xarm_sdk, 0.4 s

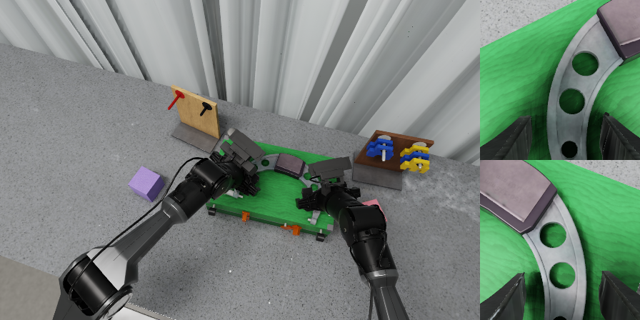R 478 -90 94, 51 27 -82, 48 -88 1, 54. L 476 92 94, 51 -27 -82, -45 -89 0, 53. Camera 156 12 807, 43 13 -89, 29 -96 0
right.set_servo_cartesian([478.1, -89.5, 94.1, 179.4, -35.2, 28.8])
right.set_gripper_position(461)
left.set_servo_cartesian([475.6, 91.9, 94.3, 179.7, -35.4, -26.8])
left.set_gripper_position(450)

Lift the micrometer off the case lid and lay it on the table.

right.set_servo_cartesian([478.4, -89.4, 93.9, 179.3, -35.3, 28.8])
right.set_gripper_position(128)
left.set_servo_cartesian([475.6, 92.0, 94.4, 179.8, -35.4, -27.0])
left.set_gripper_position(111)
